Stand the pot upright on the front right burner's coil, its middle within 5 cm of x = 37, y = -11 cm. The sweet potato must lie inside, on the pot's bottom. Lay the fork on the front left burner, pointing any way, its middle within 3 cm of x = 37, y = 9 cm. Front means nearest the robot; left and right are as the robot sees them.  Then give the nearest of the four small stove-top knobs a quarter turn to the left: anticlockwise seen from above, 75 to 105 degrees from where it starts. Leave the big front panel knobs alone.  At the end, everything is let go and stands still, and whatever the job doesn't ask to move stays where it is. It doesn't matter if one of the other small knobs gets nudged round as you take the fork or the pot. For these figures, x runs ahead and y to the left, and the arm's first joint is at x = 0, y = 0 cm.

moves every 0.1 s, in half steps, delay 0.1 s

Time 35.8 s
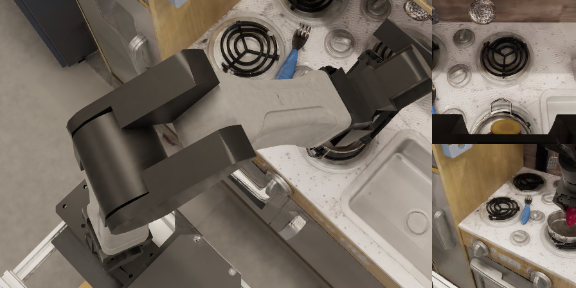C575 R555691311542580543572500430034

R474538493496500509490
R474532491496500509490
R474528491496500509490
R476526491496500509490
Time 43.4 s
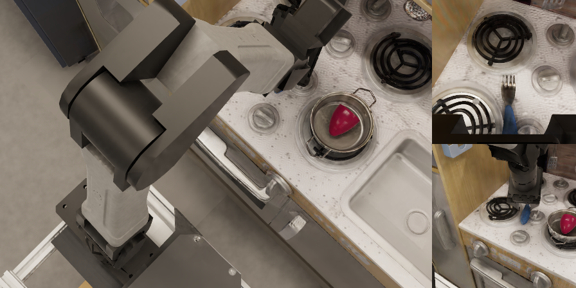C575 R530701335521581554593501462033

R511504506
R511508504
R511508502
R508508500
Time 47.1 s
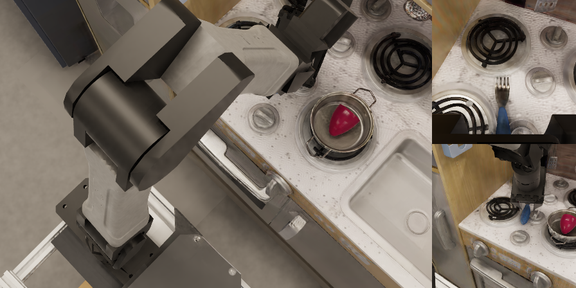C575 R533701335523581555592501461033

hold
R496502503
R495506503
R495512503
R494516501
R493518497
R491520494
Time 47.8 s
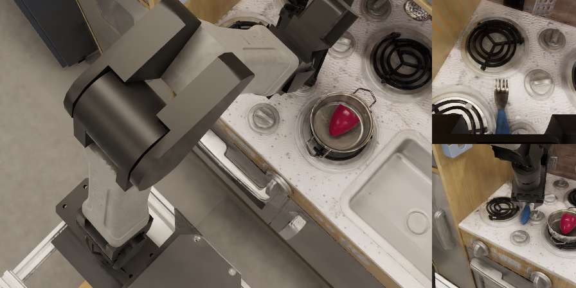C575 R533700336524580556592500461033

R488520492
R488522492
R488520492
R488520490
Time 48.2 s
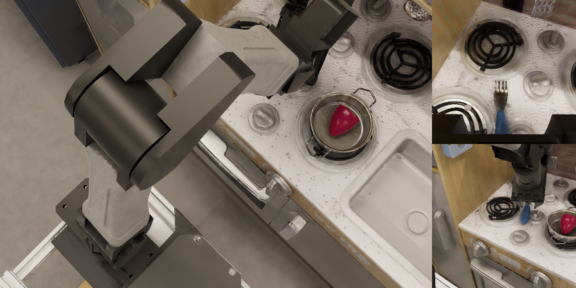C575 R534701336524579556592500460033

R486516491
R488512492
R493506497
hold
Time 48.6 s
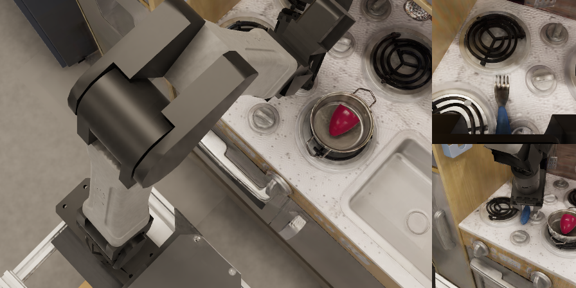C575 R532703335523581554592501460033

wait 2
R496500503
R495502505500496500500
R496502503500498500467
R498502500500498500467
R498500500500498500480
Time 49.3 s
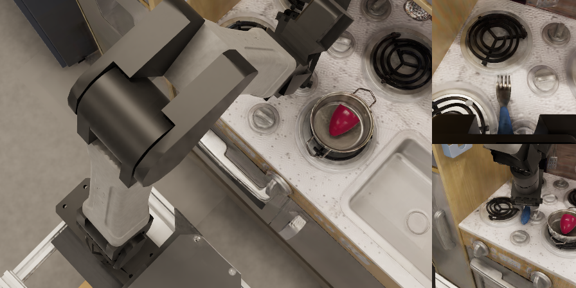C575 R532703335523581555592500461019

R498500500500498500482
R498500500500498500482
R498500500500498500482
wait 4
R498470500504498497490
R498440500507498495490
R473434507505510495490
R457434519507520495490
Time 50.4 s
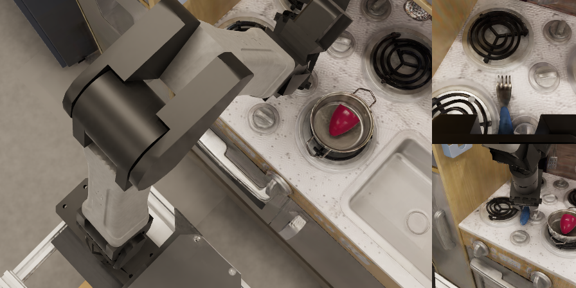C575 R530700334523581554592500461019

R443454521504530497490
R447474510500536502490
R462482501500538500490
R484480499502532500490
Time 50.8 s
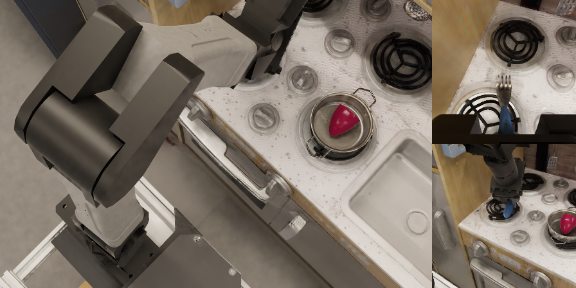C575 R518697338526581552589501454019

R494482499504528497490
R496486503504524497490
R495490503504520497490
R495490507505516497490
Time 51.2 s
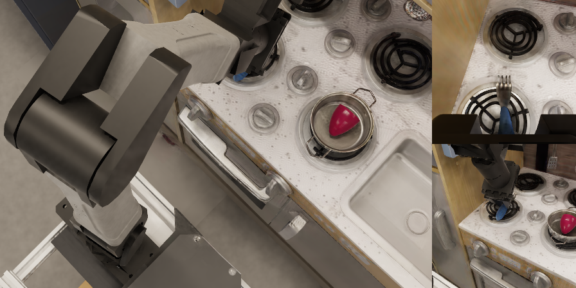C575 R515698338531582548584500446019

R495492503505514497490
R493496504504512497490
R490498502502512500490
R490498502502510500490
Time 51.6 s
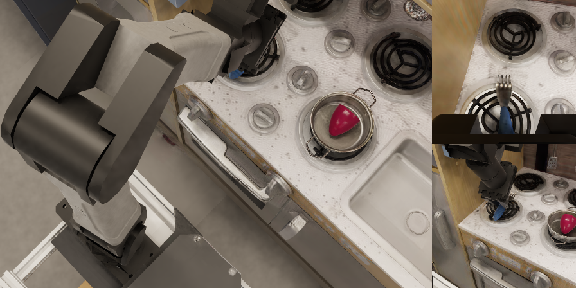C575 R514698339535581547582499442019

R494498499502510502490
R496498499502508502490
R496498499503506504490
R496498499503506504490
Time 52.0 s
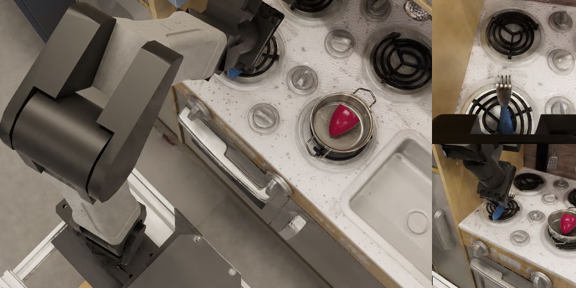C575 R514698339536581546580498441019

R496498499503504504490
R496498499
R496498499
R496498499
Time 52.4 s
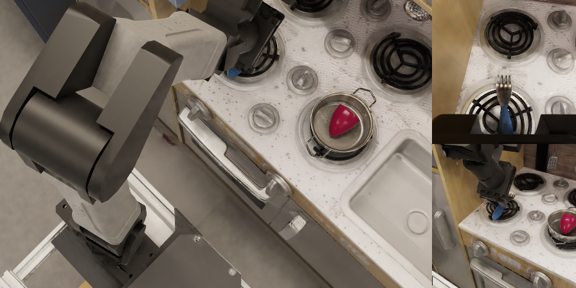C575 R514698339536581546580499440019

R496498499502502502518
R496498499502500500518
R498498498500500500517
R505490507
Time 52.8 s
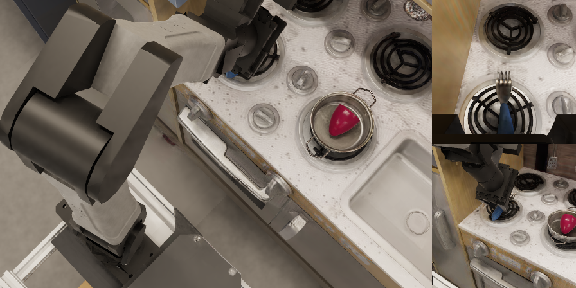C575 R512700337535582545579499439037

R508486511
R508488511
R508460511509500494500
R508432511513500491500
R513434491512514498500
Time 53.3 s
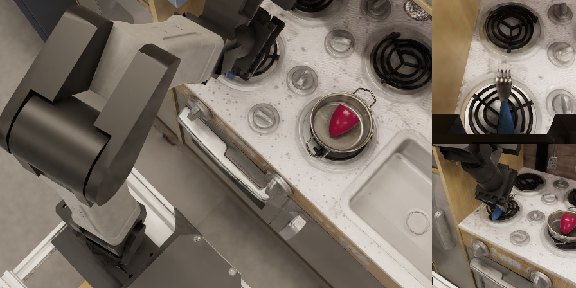C575 R512696337536581547579500439036

R515454473507526507500
R514482469501538516500
R517490474500546520500
R520488488502550520500
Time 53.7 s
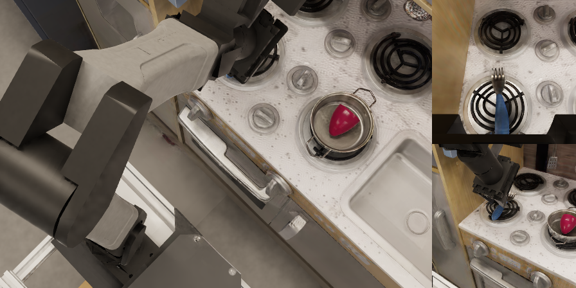C575 R511692332535584541571505429036

R526484495505552517500
R527488491503554516500
R523496483500554518500
R525500481498554519500
